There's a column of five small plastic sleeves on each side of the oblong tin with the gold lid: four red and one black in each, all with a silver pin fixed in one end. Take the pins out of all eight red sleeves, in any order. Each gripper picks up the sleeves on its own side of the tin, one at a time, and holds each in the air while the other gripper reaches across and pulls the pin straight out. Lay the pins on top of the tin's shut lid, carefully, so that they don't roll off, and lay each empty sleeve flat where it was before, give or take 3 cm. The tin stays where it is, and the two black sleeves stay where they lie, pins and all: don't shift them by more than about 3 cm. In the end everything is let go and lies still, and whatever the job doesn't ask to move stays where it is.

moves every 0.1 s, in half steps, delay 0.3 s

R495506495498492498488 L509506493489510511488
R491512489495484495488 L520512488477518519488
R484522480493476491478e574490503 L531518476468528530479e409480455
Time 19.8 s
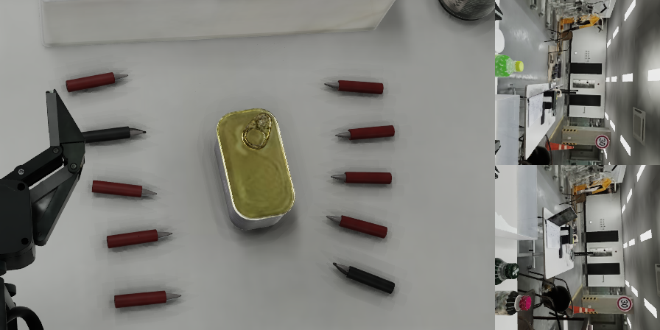C568 R589656332479505598598507520106e608630196 L480652322488494599599498512106e493632186

R479526475491472489485e592484509 L544526469461534538486e384472460
R472536466490466487478 L557532459459540541480
R466538462491466489485 L568534456457540539486
R468542462491470489479 L564538455457536539480
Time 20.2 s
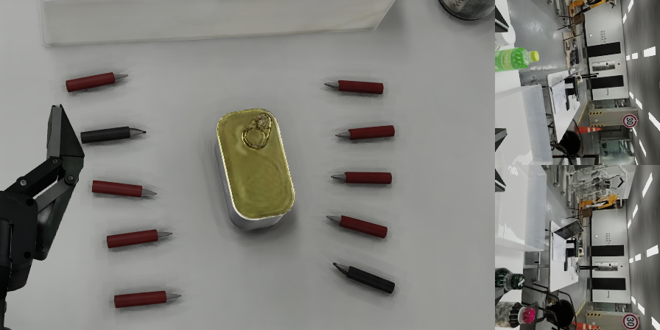C568 R587658330470509595595506529090e615629196 L483655320499508600599511501091e485630181

R468544462489470489486e548486516 L564536457459538539486
R468544462489468489479e548486520 L563538459459538539480e435492557
R468542462491466489485 L559538463461538540486
R470542464491468489479 L561540465461538538480
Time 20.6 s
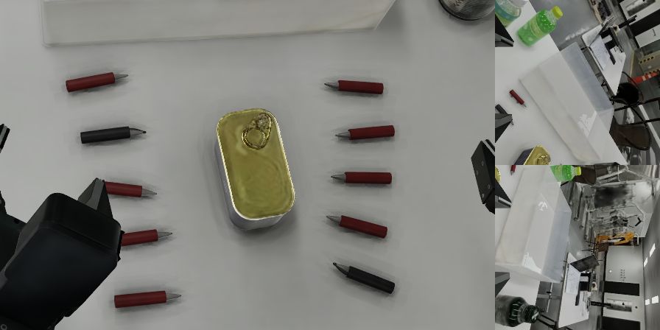C568 R580665323450518585586500550065e626626197 L494664311517543589588535467068e467625178

R470540464491470489485 L558544469461538538486
R470540464491470489479 L554548474461540540480
R468540464491468489485 L543556477461538542486
R477532473491470489491 L528548489463536540491
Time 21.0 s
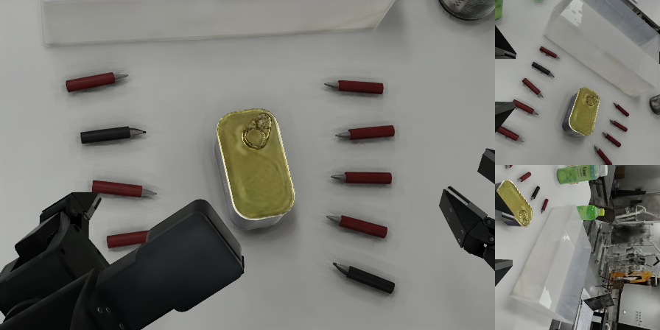C568 R573675314432529568570499571037e634624202 L507676300521577561560539430042e455624197

R482524480493472489500 L516538500465536538500
R489514489495478491500 L503522510474528531500
R493510493495484493500 L500512514481520524500
R498504500498492498500 L499504510493510511500e514490534
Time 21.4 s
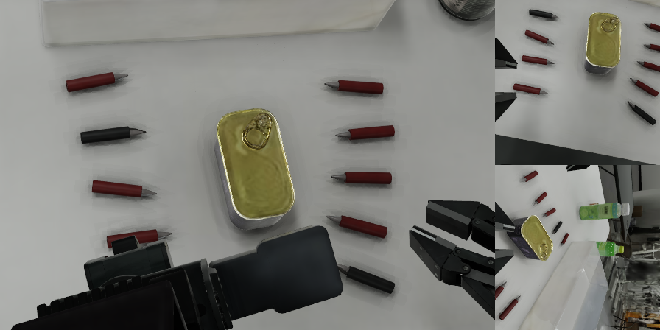C568 R567682307422538549553500585019e637623207 L514688293509595529528525408025e455621224

L499500508e506502503
L498504498
hold
hold
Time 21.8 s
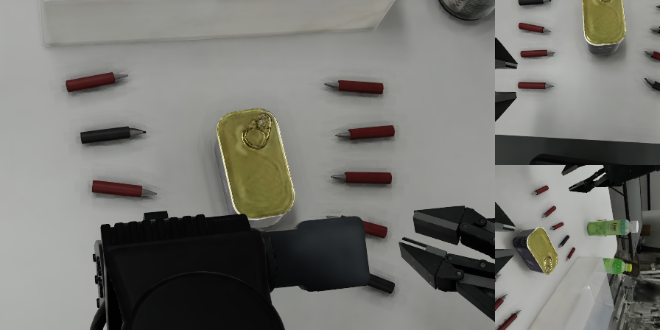C568 R566684305419542541545500589019e639623211 L515690295499598518514518403025e458616239

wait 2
R490504503 L498508502496500502500
R479506508 L496516503492500501500
R460508517 L495526507490500499500
R449510524 L495534509490500499500
R434512530 L493546509490500499500
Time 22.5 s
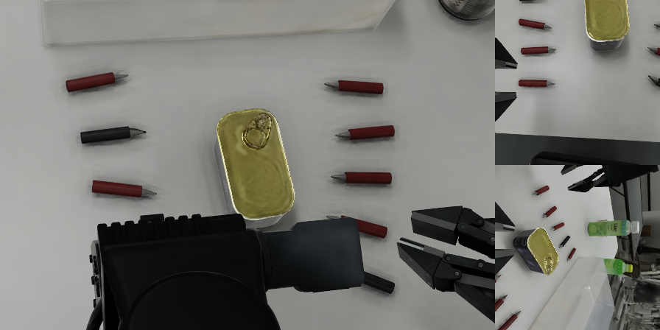C568 R565685306419542540545500589019e637623212 L514692295499599516514516402025e458617239

R427514535 L495554507488500499500
R436510530 L494546503488498501500
R451506524 L498534504490500501500
R468506516 L502522502492500499500
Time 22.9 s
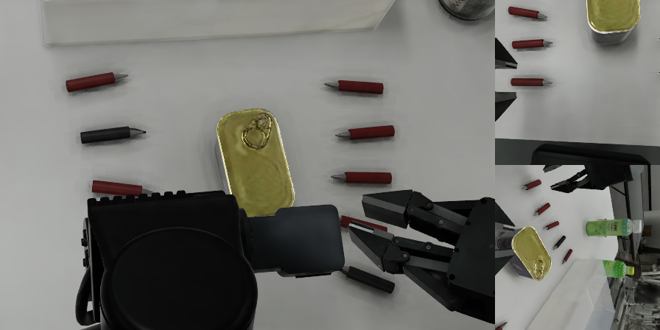C568 R556687309419542540545500589019e632626216 L513699296500600509513509401025e460617240

R478504511 L502512502494500499500e512506499
R489502505 L504504502
R496500502 L504502500
L502500500
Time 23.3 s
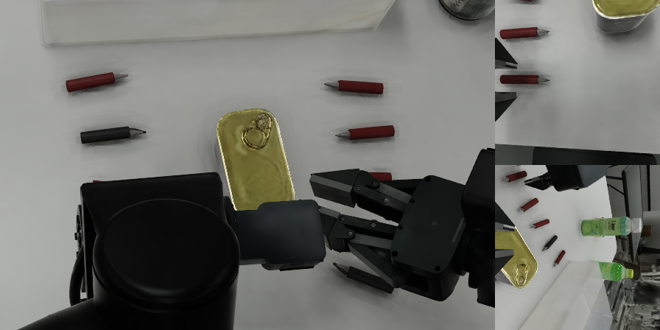C568 R546690314419542540545500590019e624628222 L512707296500600501514501401025e463619241

hold
L504512498
L504524498
L502526498
L500520500
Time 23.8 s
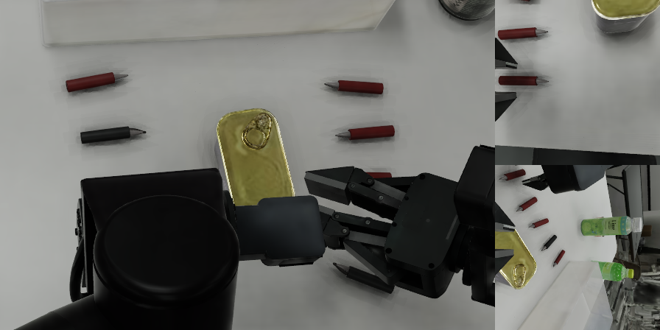C568 R545690315419542540545500589019e623628223 L512707297500600500513500401025e465619241

L500510500
L500504498
L502502500500500500476
L502502500500500500476
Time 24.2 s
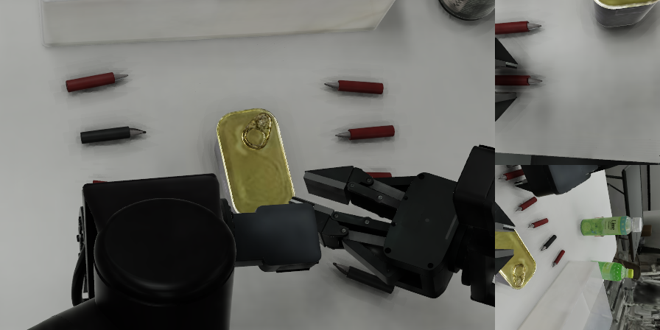C568 R545690315419542541545500589019e623629223 L512712297500600500513500401025e467620240

L502500500500500500486
L500500500500500500490
L500500500500500500490
L500500500500500500490
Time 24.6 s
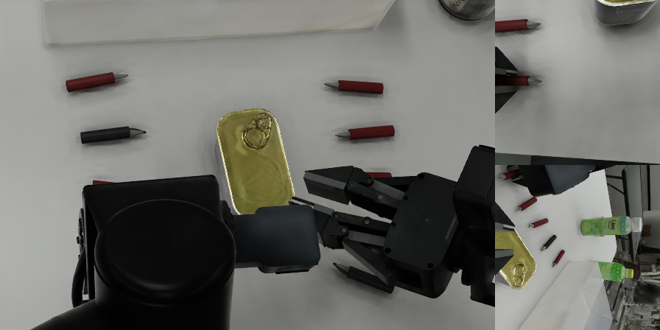C568 R545690315419542541545500589019e623629223 L512712296500600500514500401011e467620240

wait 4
L500488500
L500476500
R488498497 L503456508503514490490
R477494493 L504442515504526482490
R455490486 L512430550507538475490
R444488483e492502501 L526426584510548469490
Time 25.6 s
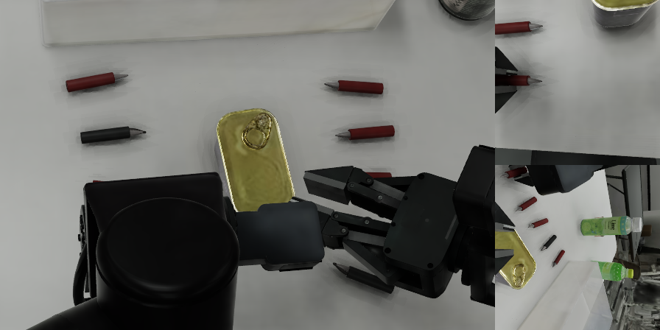C568 R545690315419542541545500589019e623629222 L513709296501600500512500401011e465619241

R442488481e493502505 L519442589510548469490
R450490484 L511466578510544471490
R467492490 L502486553507532479490
R476492495 L500492536504524484490
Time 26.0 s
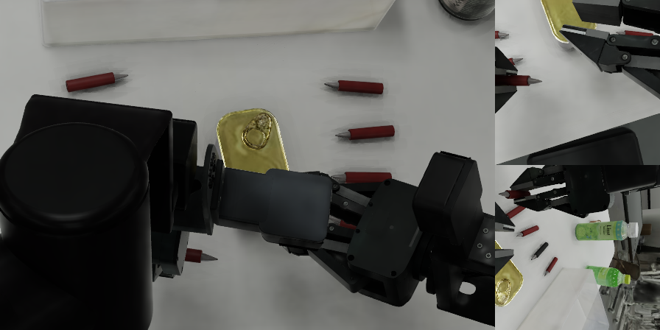C568 R536688312419542541546500589019e621629222 L519696306522598500481504402011e456613244

R490496499 L502496518503512492490
R496498500e507498507 L497498510
Re509498507
hold
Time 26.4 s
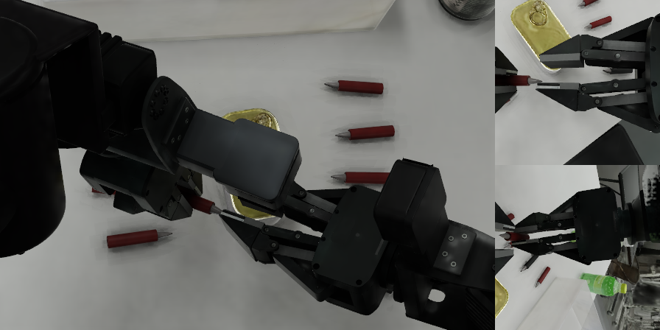C568 R530687310419542541545500589019e620630222 L520693315536593497460513409011e457609249

hold
hold
R493504505
R483506510
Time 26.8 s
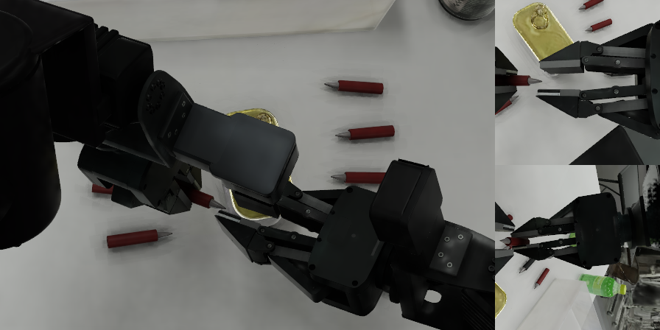C568 R529687310419542541545500589019e620629223 L520693316537593497460513409011e457608250

R479506509
R481504508
R489504505500500500495e504496521
R494502503500500500495e510494519
R502504500500498498483
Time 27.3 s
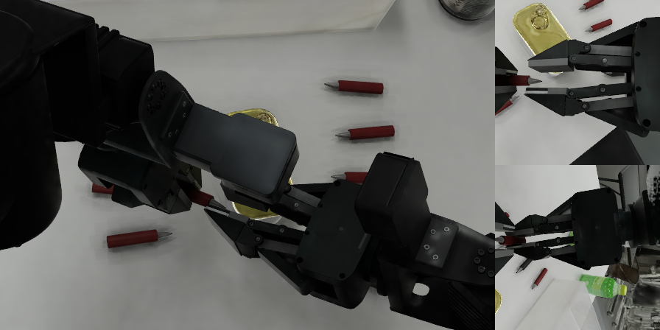C568 R527688312419542541545500589019e618630225 L520693316537593498460513409011e457608250

R502502500500500498486
R502502500500500498494
hold
hold
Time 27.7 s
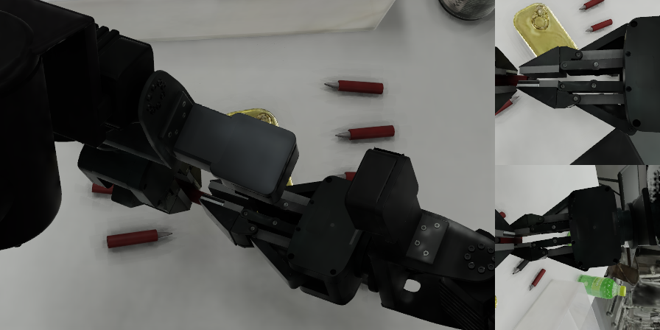C568 R526688312419542541545500589006e619629227 L520693316537593498460513409011e457608250

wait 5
R506500497
R511498495
R519494490
R528490487
R519494490
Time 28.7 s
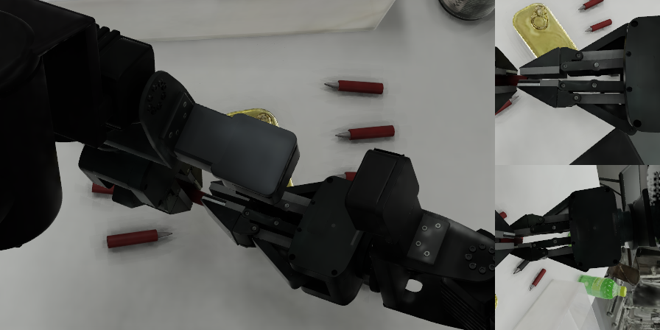C568 R526688312419542540544499590005e620629227 L520693316537593498460513409011e457608250

R505496495
R496496498
R496496498
R496496498
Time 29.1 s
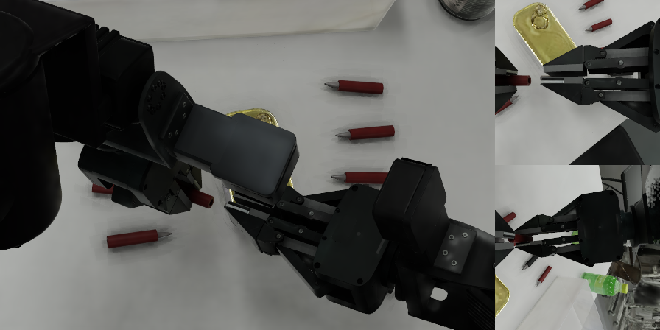C568 R531687310420543541545499589005e623628225 L520693316537593498460513409011e457608250

R496496498
R496498500
hold
hold
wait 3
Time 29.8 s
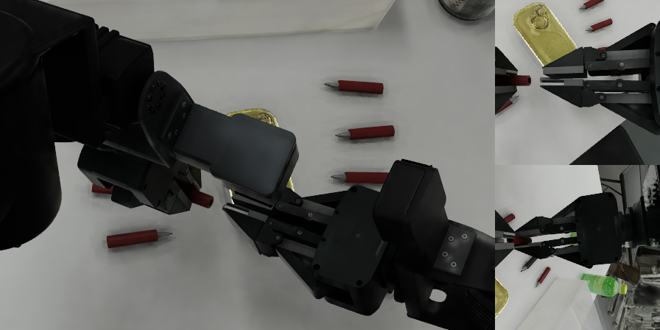C568 R530687310419543541545499589005e623628225 L520693316537593498460513409011e456609249

hold
R504500515 L494504485499490506490
R511500529 L488508468497480512490
R520500555 L485520440494472517490
R524502571 L479530423493466523490
R523508577 L483544423493464523490
R521512573 L490552432493464523490
R517518560 L498552453493466521490
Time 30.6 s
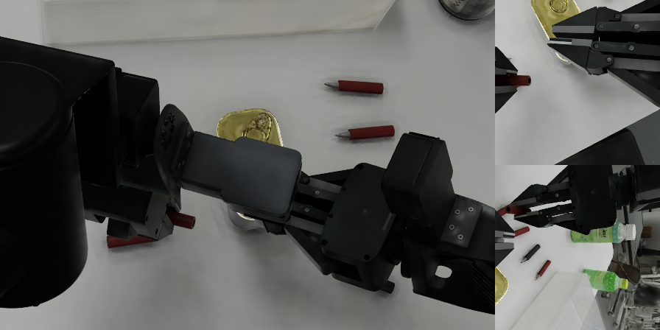C568 R532687315419543540544500590005e622628228 L517695311528596501473509404011e454610245

R516520550 L506548468494468519490
R510524535e476486547 L502540484496474518490
R507524525e477484543 L505532489497480512490
R503524512 L505520495497490506490
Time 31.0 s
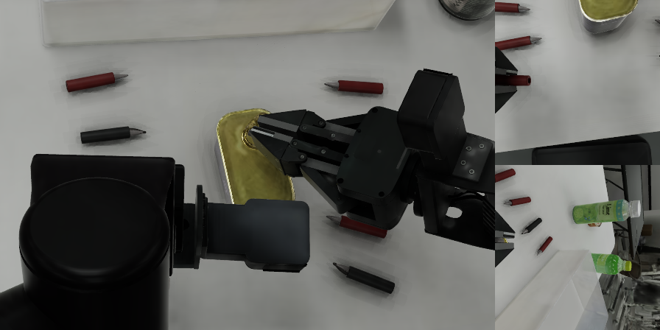C568 R536690328419542540544500590005e617626239 L512704299510600502499502400011e457616240

R499518506 L504514498
R498514502 L500506500
R498510502
R498504500
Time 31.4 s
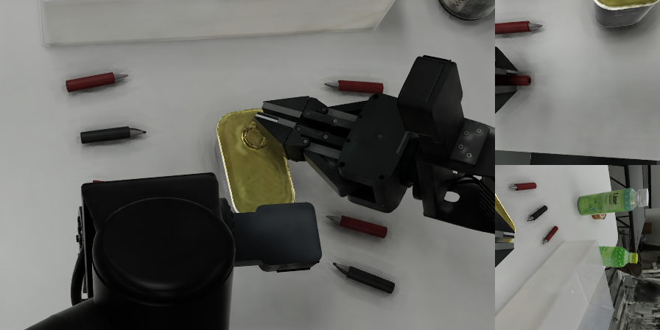C568 R538695334419542541545500589005e611624247 L512711296500600500514500401011e466620240

hold
hold
hold
hold
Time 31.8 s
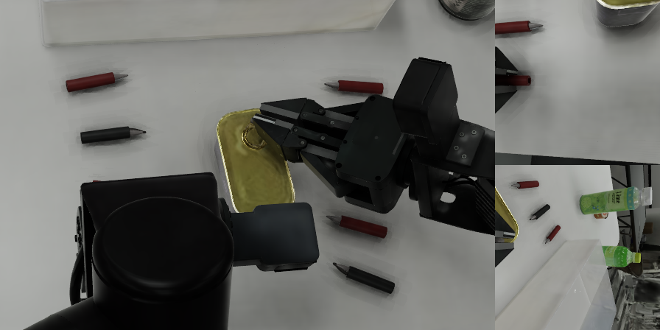C568 R538697334419542541545500589005e609623248 L512712297500600500514500401011e466620240

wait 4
R502500500500500500514 L500500500500500500514
R500500500500500500508 L500498500500500500514
R500496500500500500505 L500496500500500500512
R500492500 L500494500
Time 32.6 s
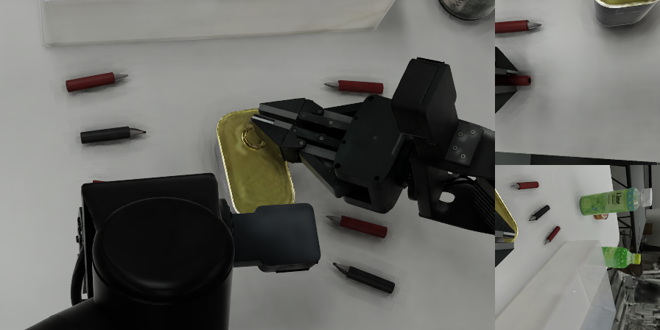C568 R538697334419542541545500589006e609623248 L512712296500600500514500401011e466620240

R502482500 L500482500
R502472500 L498470502
R506472485500500502506e549500482 L496472514
R512478469500500502506e556500473 L495480522502498502500
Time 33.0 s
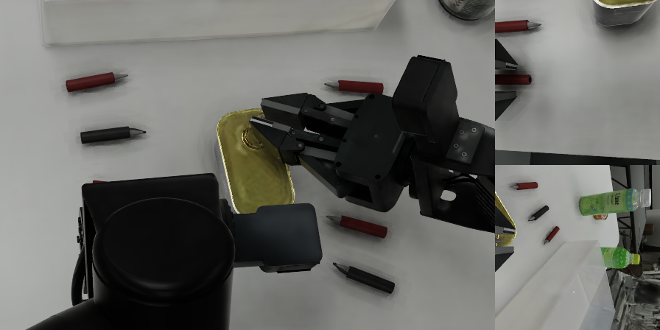C568 R538695334419543540544500590013e611624247 L513710296501600499514499401024e466620240

R522492436 L493490541502496502500
R526492419 L491498557500494500500
R528502423 L489500555500494500500
R522502438 L490502545500494500500
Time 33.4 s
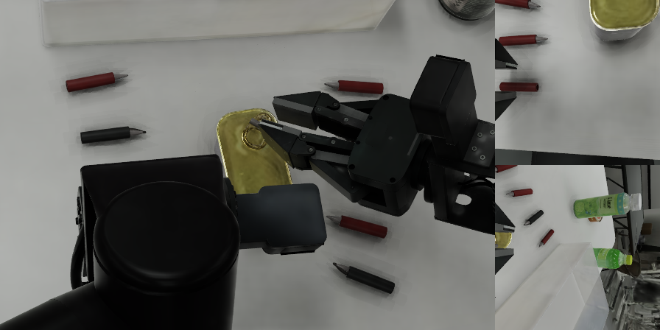C568 R539691331419542541545500589017e619624244 L512706298500600500514500401024e465619242

R515500463 L497506528
R511500477 L496504518502496500500
R507498493 L499502508
hold
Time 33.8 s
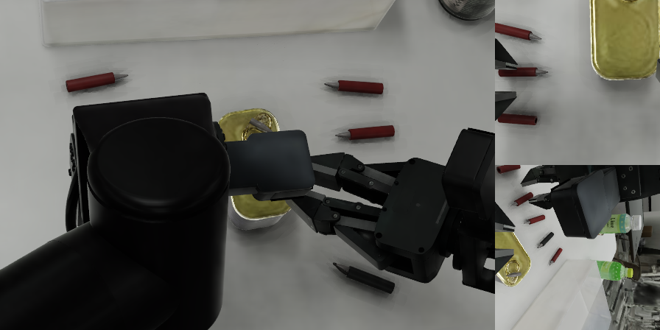C568 R543690317419542540544500590018e630624233 L510707308500600500518499402024e469617247

R502498504
hold
hold
hold
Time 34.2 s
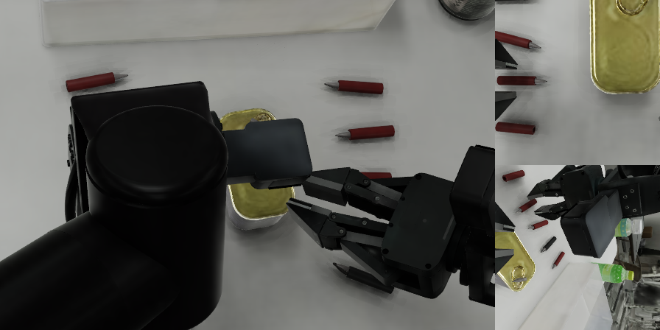C568 R544690314419542540544500590018e632624231 L510707310500600500519500402024e470617247

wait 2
L500512500
L500524500
L502526498
L502520498
L502510498
L500504500
L500500500500500500476
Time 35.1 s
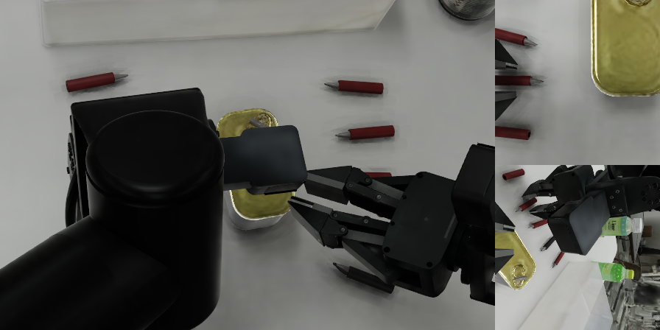C568 R545690315419542540544500590018e632624231 L510711310500600500520500402024e472618247

L502500500500500500477
L502500500500500500487
L502500500500502500491
L498500502500500500491
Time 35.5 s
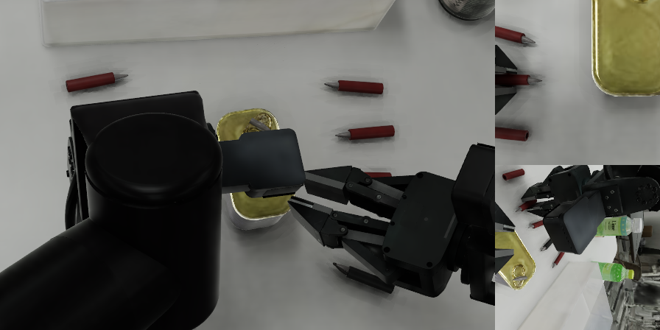C568 R545690315419542540544500590018e632624231 L510712310500600500520500402014e473618247

L498500500500500500491
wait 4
L500488500
L502476500
R488498499 L503460504503516492490
R478496497 L507452507504530482490
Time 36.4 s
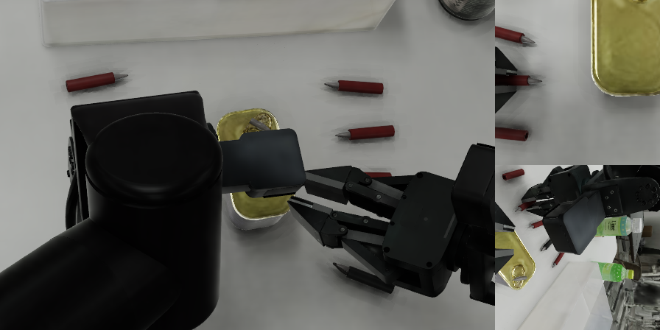C568 R544690315419542540544500590018e632624231 L510712310500600500520500402011e472618247

R456490495 L515438522507544475491
R440488493 L532424536510554469491
R440486493 L533438542510552469491
R448488494 L527462540510550469491
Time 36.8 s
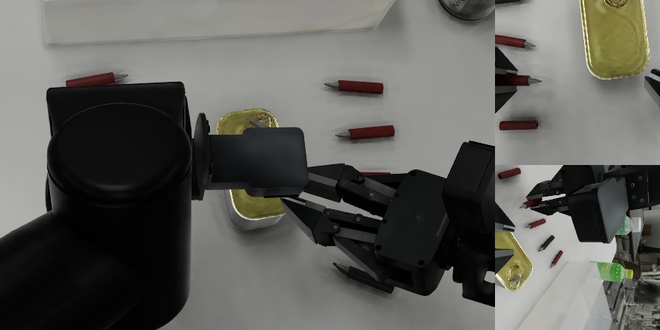C568 R543689315419542541545500589018e631624231 L511705310507600501509500400011e465616246

R465492494 L514484530507538477490
R474494495 L505490525504526484491
R488498497 L506494513503514492491
R494500497 L501498506
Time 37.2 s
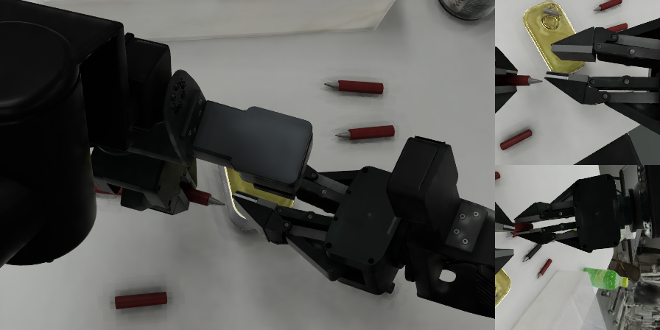C568 R533687314419542541545500589018e627626232 L520694316531595499470509405011e458610249

R497502496
R497502496
R498502496
R498502496
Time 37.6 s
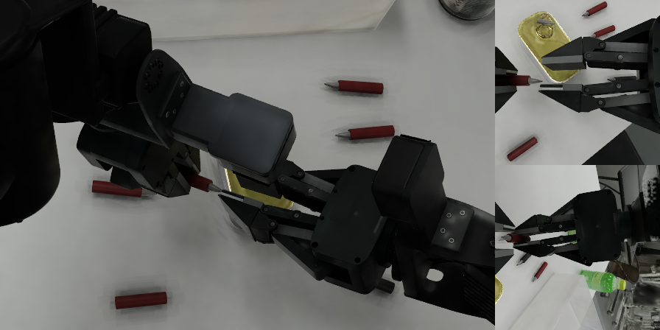C568 R530686314419542541545500589018e625626232 L520692319537593497460513409011e459608252

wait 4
R490504503
R479508508
R477506509
R483504510
R491502507500502500495
R496500503500500500495
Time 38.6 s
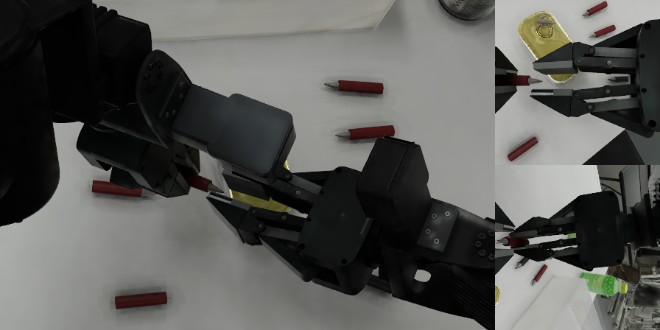C568 R527688314419542540544500590018e623626233 L520693319537593497460513409011e459608252

R498500502500500500484
R498498502500500500486
R500498500500500500494
R500498500
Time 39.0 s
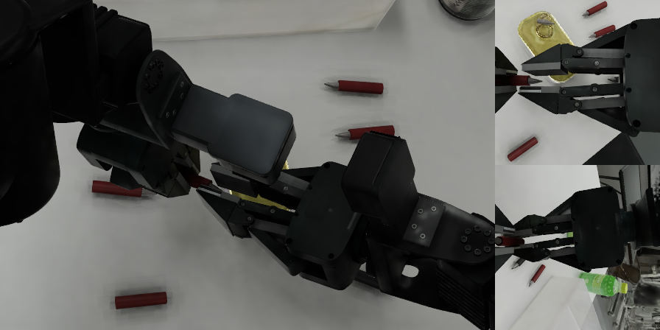C568 R526688315419543540545500589014e621627234 L520693319537593497460513409011e459608252

hold
hold
R504498498
R509496495
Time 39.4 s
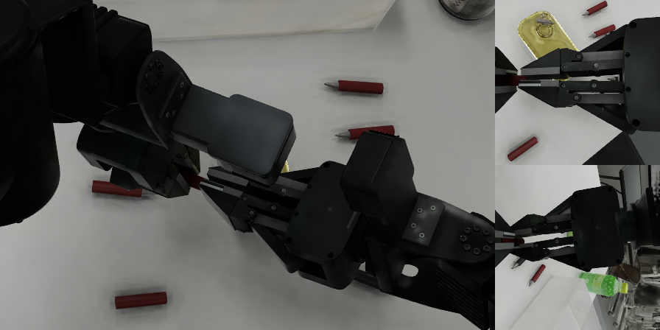C568 R526688315419543540545500589005e621627234 L520693319537593497460513409011e459608252

R519490490
R528488485
R519492490
R508502497
R504504500
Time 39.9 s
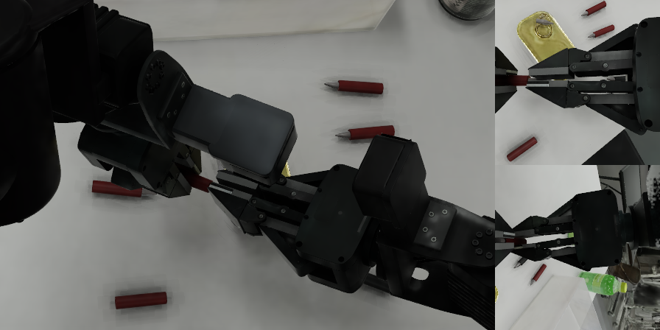C568 R528687314419542540545500590005e623626233 L520693319537593497459513410011e459608252

R504502500
R504502500
R504504500
R504504500
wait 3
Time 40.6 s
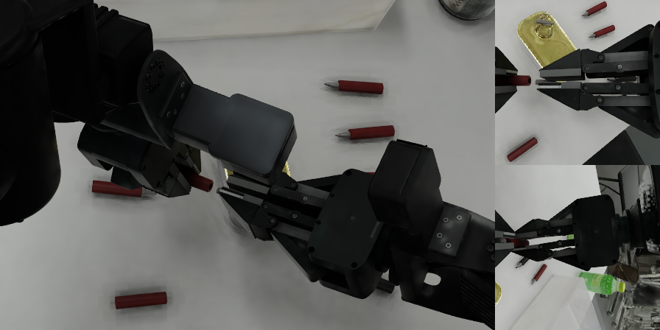C568 R529686313419542540545500590005e626626232 L520693319537593497460513410011e459608252

R508500515 L491506491497488506491
R516502530 L482510482496478514491
R528504554 L474526465496468520490
R532508564 L469538456493462521490
R529514560 L475550459491460523490
R522520551 L485554472493460523490
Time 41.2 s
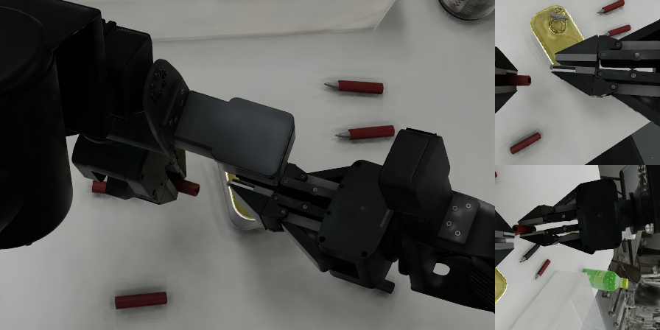C568 R532687317419543540544501590005e625626234 L516694317530596500470509405011e458609249

R512524536 L500550480493462521490
R507526525 L500546484493462521490
R500522514 L503534492496470518490
R497518508 L507526495497480512490
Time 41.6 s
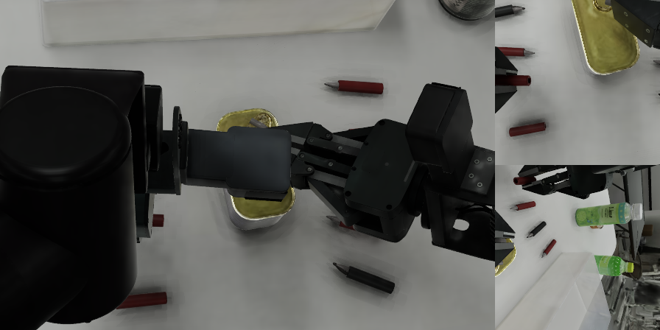C568 R538692327419543540545500590005e621625240 L510704312512599502500502400011e461614246

R496510503 L504518497497490506490
R494508501 L502512496
R494502501 L500506498
R494498501
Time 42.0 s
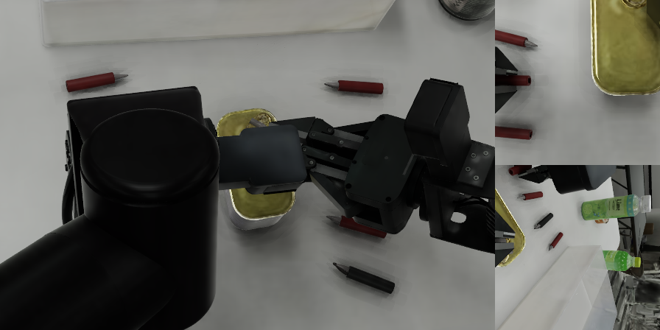C568 R540696329419543541545500589005e616624244 L510710310501600501519500402011e471618247

R494498499 L504500500
R494498499 L504500500
R494498499
R494498499
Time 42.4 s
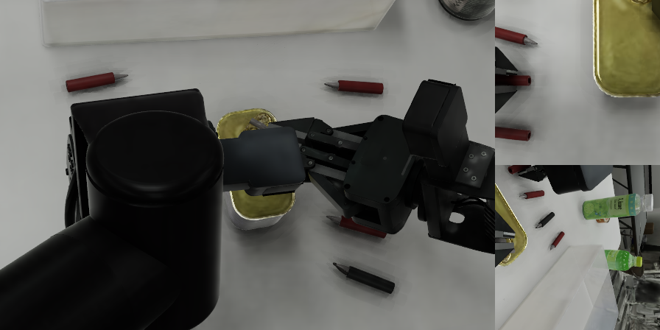C568 R540697329419543541545500589005e615624245 L510711310500600500520500402011e472618247

R494498499
hold
hold
hold
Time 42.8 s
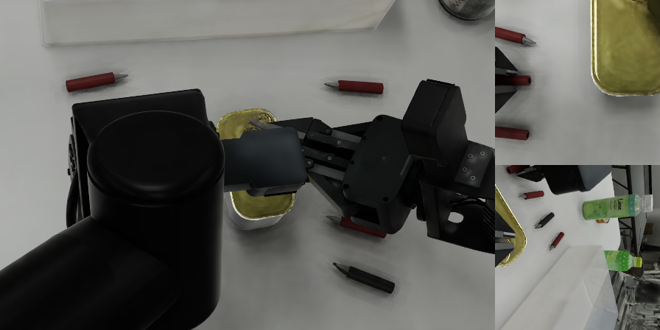C568 R539697329419543541545500589005e615624245 L510711310500600500519500402011e473618247

hold
R500500500500500500514 L500500500500500500515
R500500500500500500509 L500498500500500500514
R500496500500500500505 L500496500500500500512
R500492500 L500492500
R504482500 L498480500
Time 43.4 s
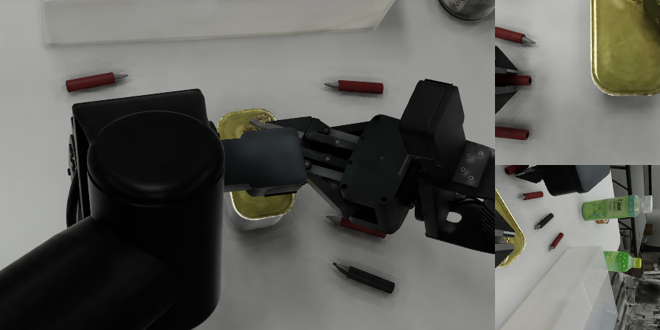C568 R539697329419543540545500589010e615624245 L510711310500600500519500402016e472618247

R506476499 L498472500
R512476487500500500506 L497474510500506500500
R515482478500500500506 L494482517500514500500
R526492455 L483490536502520502500
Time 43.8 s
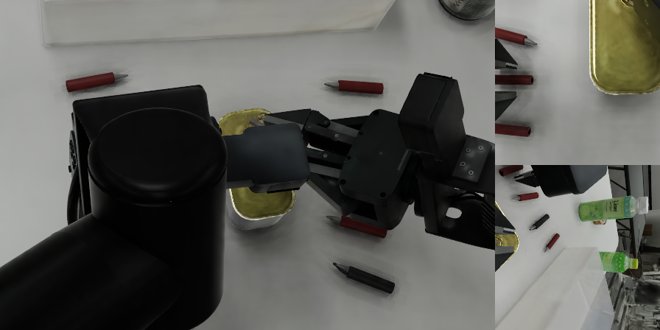C568 R538694329419543540544500590012e617624243 L511709310500600500520500402024e471617248

R530492439 L476496549502522502500
R532502439e555494458 L478500548500522502500
R524502453 L485504537500522502500
R516504468 L489506521500516502500
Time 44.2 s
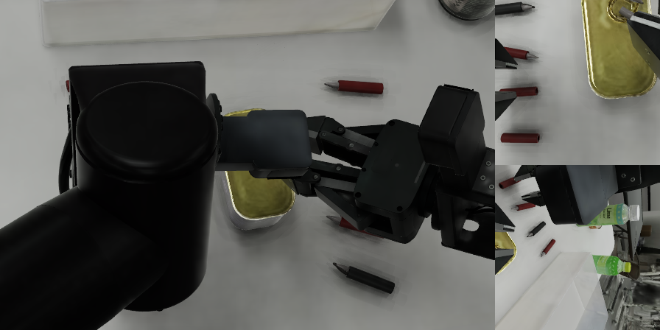C568 R540689324419542540544500590018e625624238 L509706315501600500509500400024e470615251

R511504477 L491506511500512502500
R507504489 L498504504500506500500
R505502495
R504502498
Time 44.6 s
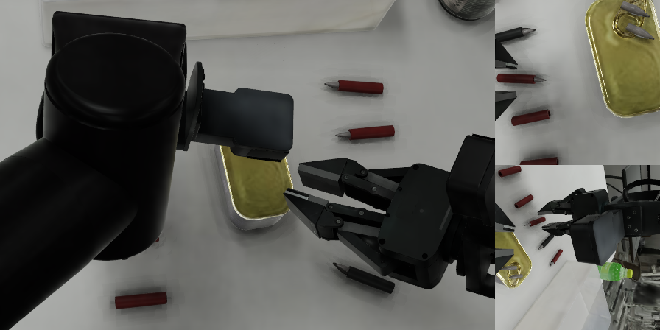C568 R544689316419542540544500590018e632623233 L507706321500600500495500400024e471611255

R504502498
R504504498
R504504498
R504502498
